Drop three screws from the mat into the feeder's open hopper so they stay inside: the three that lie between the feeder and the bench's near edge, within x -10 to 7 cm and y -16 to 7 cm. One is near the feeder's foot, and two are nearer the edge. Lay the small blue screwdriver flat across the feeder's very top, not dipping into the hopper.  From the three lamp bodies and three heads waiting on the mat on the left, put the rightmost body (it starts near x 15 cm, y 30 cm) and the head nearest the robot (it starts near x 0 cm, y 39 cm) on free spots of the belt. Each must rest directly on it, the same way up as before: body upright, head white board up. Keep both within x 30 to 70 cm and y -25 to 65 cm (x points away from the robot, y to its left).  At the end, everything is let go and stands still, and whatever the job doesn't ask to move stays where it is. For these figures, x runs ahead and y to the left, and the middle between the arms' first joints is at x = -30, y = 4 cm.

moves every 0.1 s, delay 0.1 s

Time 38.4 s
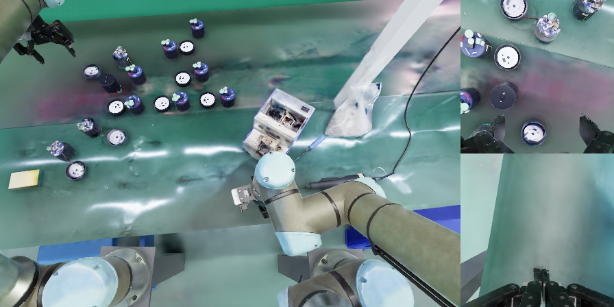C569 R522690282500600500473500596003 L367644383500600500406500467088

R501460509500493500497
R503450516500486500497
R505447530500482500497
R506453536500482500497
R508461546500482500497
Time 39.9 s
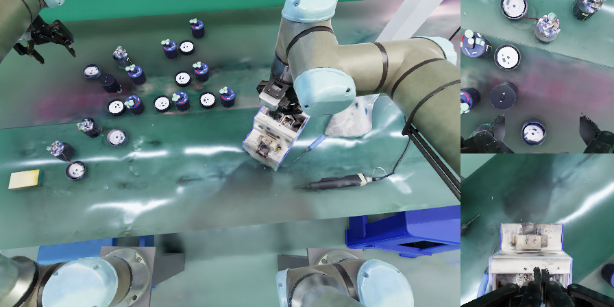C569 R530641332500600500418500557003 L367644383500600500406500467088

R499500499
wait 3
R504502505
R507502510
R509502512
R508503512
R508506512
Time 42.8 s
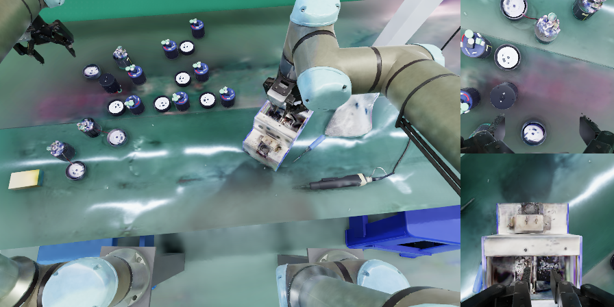C569 R537646338500600500420500560026 L367644383500600500406500467088

R500457456500513500500
R500476470500508500500
R500490487500503500500
hold
hold
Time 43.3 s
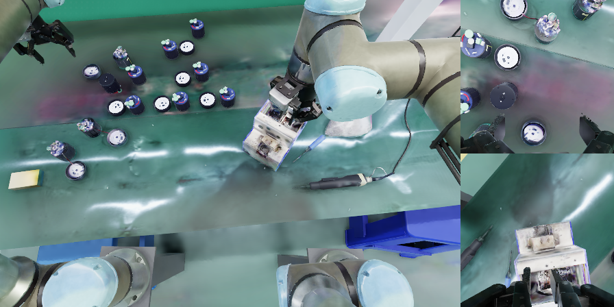C569 R537633326500600500429500570026 L367644383500600500406500467088

hold
R500506495
R499520483
R498539466
R498556449
R499566438
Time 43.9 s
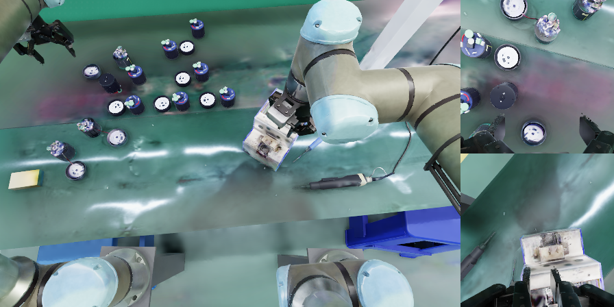C569 R536642317500600499428500570026 L367644383500600500406500467088

R500568433
R501563435
R501552445
R501534464
R500515484
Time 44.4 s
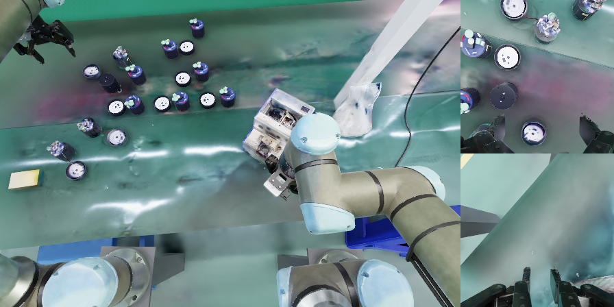C569 R537670290500600500428500570026 L367644383500600500406500467088

R500503497
hold
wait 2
R500506500
R500512500
R500517499
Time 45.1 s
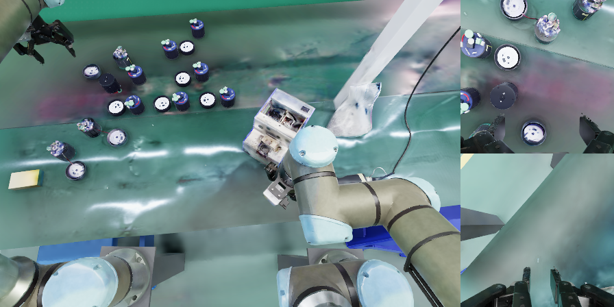C569 R537674287500600500428500570026 L367644383500600500406500467088

R500516500
R500514499
R500515499
R500516499
R500517499
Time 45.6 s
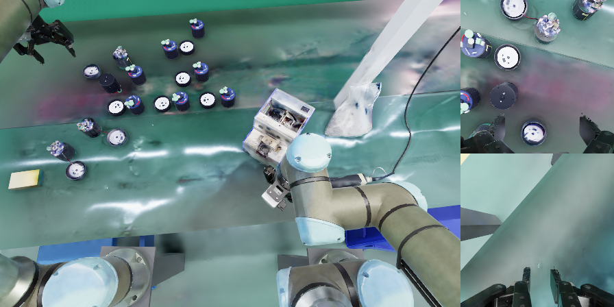C569 R537681287500600500428500570026 L367644383500600500406500467088

R500516499
R500514499
R500512499
R500511500
R500509500
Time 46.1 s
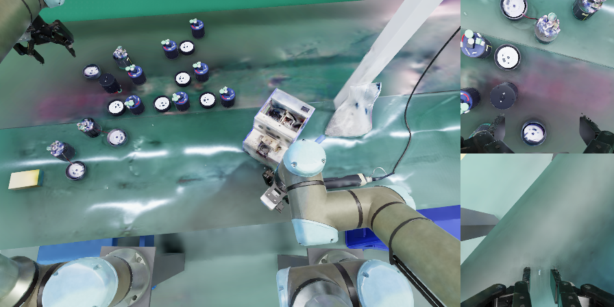C569 R537687287500600500428500570026 L367644383500600500406500467088

R500508499
R501505499
R501505499
R500502500500500500474
R500501499500500500474
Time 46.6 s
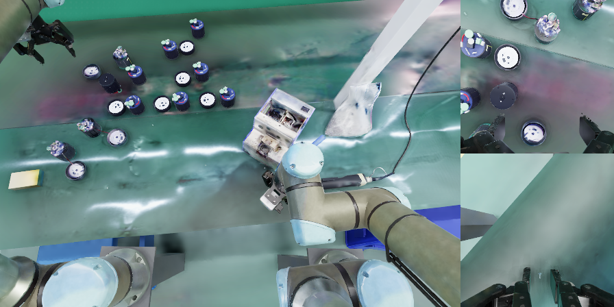C569 R537690287500600500428500570025 L367644383500600500406500467088

R500500500500500500475
R500500500500500500490
hold
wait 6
R500489500
R500478500
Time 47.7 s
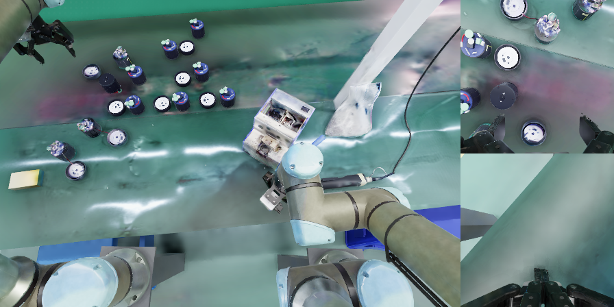C569 R537690287500600500428500570002 L367644383500600500406500467088

R499458505500499500498
R499448509500497500498
R497442520501495500498
R495446526500495500498
R493453538500496500498
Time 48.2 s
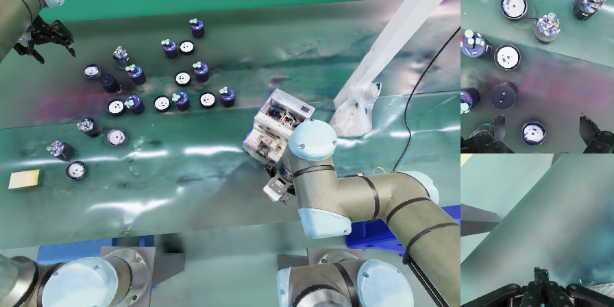C569 R536670292500600500426500567002 L367644383500600500406500467088

R492459543500496500498
R492465549500495500498
R491466550500495500498
R491467551500495500498
R491467550500495500498
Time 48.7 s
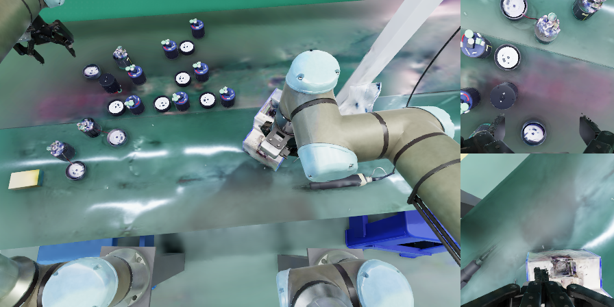C569 R532651312500600500421500562002 L367644383500600500406500467088

R491467550499495500498
R491467550499495500498
R494479532
R497492513
hold
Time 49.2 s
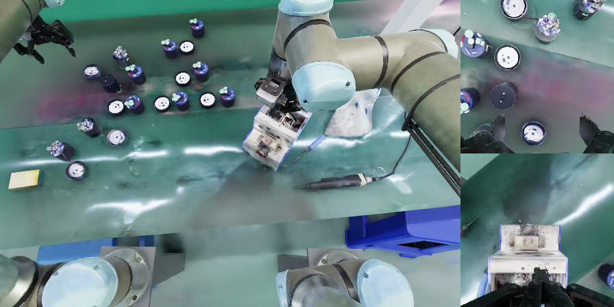C569 R529638332500600500417500556002 L367644383500600500406500467088

hold
R503502504
R506502509
R509503513
R507501511
R507504510
R507505511
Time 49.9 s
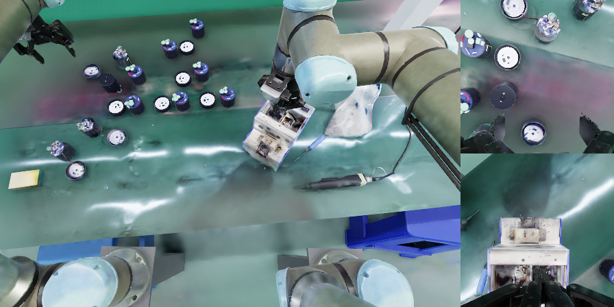C569 R532639336500600499417500556002 L367644383500600500406500467088

R507507512
R506509511
R506511510
R506512509
R505514506
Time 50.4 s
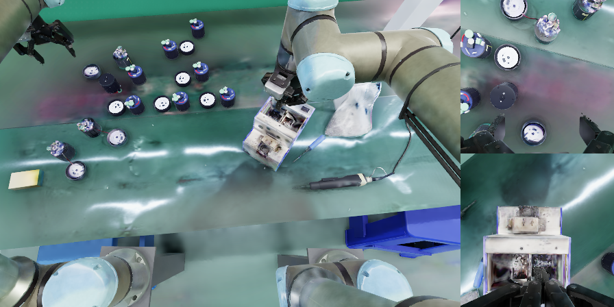C569 R534643340500600500417500556002 L367644383500600500406500467088

R504515504
R503516504
R503512503
R502513502
R501515501
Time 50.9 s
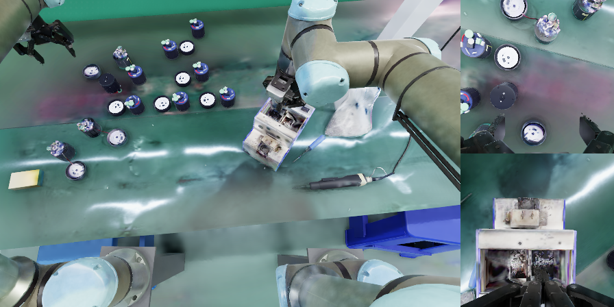C569 R536649342500600500417500556002 L367644383500600500406500467088

R501518501
R501517501
R501511501
R500506500500500500524
R500502500500500500524
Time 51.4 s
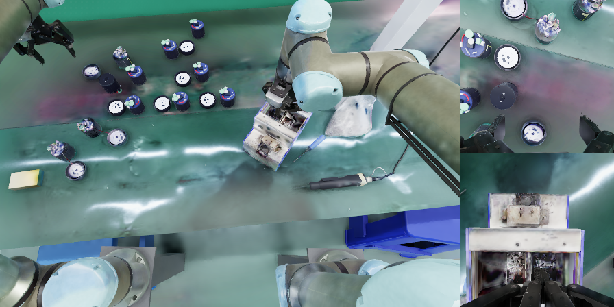C569 R536655343500600500417500556002 L367644383500600500406500467088

R500501500500500500523
R500500500500500500511
R500489500
R500478500
R499475497499492497500
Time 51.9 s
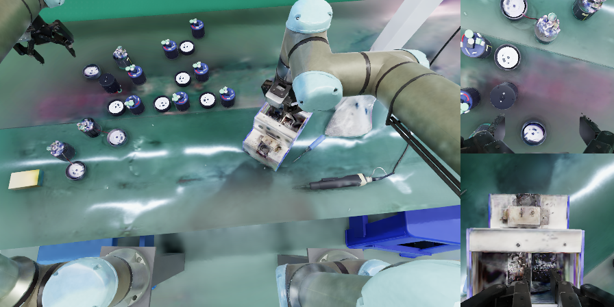C569 R536654343500600500417500556026 L367644383500600500406500467088

R497481494499484495500
R495486490498478493500
R495486489498479493500
R495487488498479493500
R495488488498479493500
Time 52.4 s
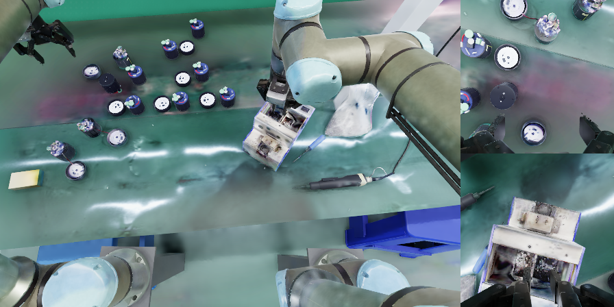C569 R535646339509600498406509533026 L367644383500600500406500467088

R494488488498479493500
R494488488497479492500
R494488488498478492500
R494488487498478493500
R494489487498479493500
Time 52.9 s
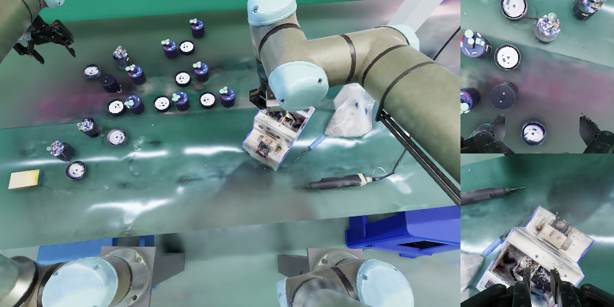C569 R532641334521598500402521499026 L367644383500600500406500467088

R494490486497479493500
R494490487497479492500
R494489487498478493500
R494490487498479493500
R494490487498479493500
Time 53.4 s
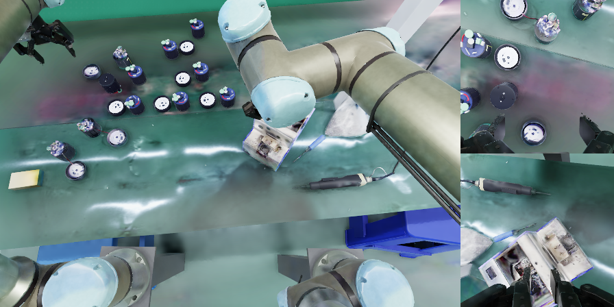C569 R530636328532595505411531466026 L367644383500600500406500467088

R494490487497479493500
R494490486497478492500
R494490486497478493500
R494490486498479493500
R494490487498479493500
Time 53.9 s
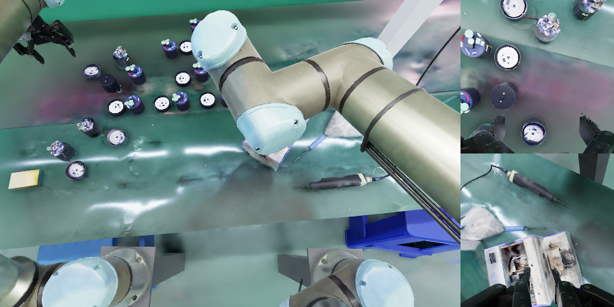C569 R527631322539591513432538438026 L367644383500600500406500467088

R494490487498479492500
R494491487497478492500
R494491487497479493500
R493490487498479493500
R493490487498479493500
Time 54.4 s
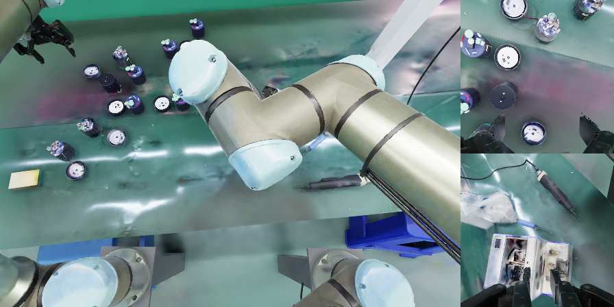C569 R524627316543587524462542418026 L367644383500600500406500467088

R493490487498478493500
R494490487497478493500
R494490487498479493500
R493491487498479493500
R493491487498479493500
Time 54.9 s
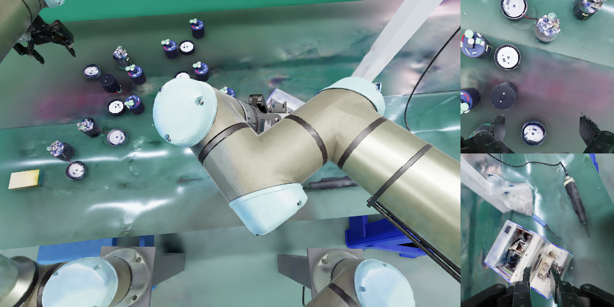C569 R521622310543583536496541409026 L367644383500600500406500467088

R493490487497478492500
R493490487498479492500
R493491487498479493500
R493491487498479493500
R493490487497478493500
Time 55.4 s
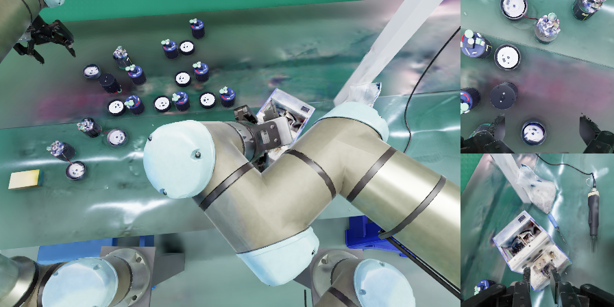C569 R518618304538580547532536412026 L367644383500600500406500467088

R496494491498486495500
R499497496499495498500
hold
hold
hold
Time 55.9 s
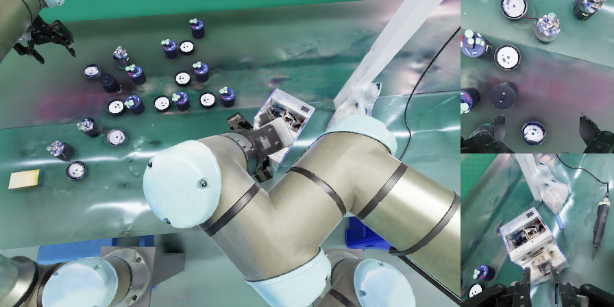C569 R516616301535579550546532417026 L367644383500600500406500467088

hold
R499502502
R496508505501498499500
R493516511502497497500
R490526516502496494500
R489535520502495492500
R488542521502494491500
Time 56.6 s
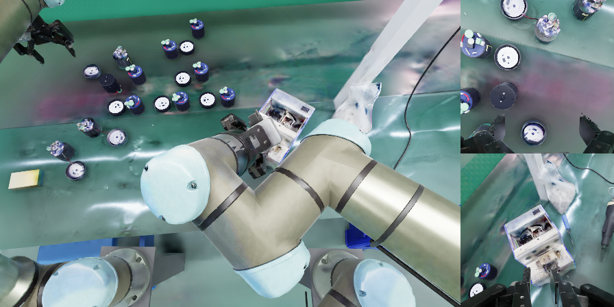C569 R514622306537576554551532420026 L367644383500600500406500467088

R489548520502494490500
R491553518503493489500
R494557515503493488500
R498559511503492487500
R502558506503493486500
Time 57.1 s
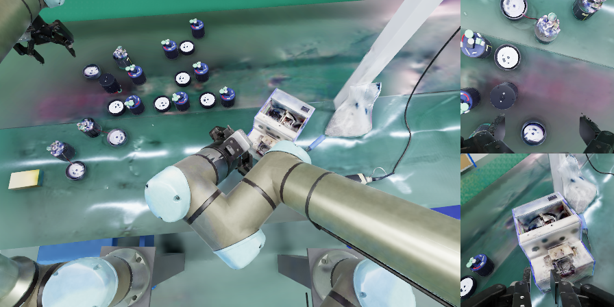C569 R509645314542567561564526428026 L367644383500600500406500467088

R507557501503493486500
R512553496503493486500
R516548492503493486500
R519542488503494486500
R520536486503495487500
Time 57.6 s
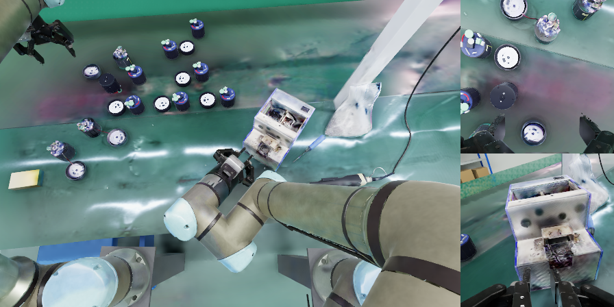C569 R513669314548553570576514437026 L367644383500600500406500467088

R521530485502495489500
R521524484502495490500
R520518485502496491500
R517513487502497492500
R513508491501498494500
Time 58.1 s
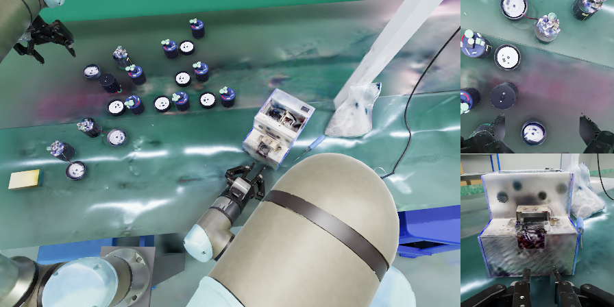C569 R522681307551542575582503443026 L367644383500600500406500467088

R508505494500499496500
R504502497
R502501499
hold
hold
